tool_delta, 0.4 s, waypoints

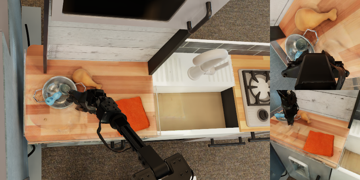R 78 852 188, -34 92 21, 76 40 -51, 30. Camera 1025, 28 93 26, 96 -29 0

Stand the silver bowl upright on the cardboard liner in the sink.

R499499509500500499470
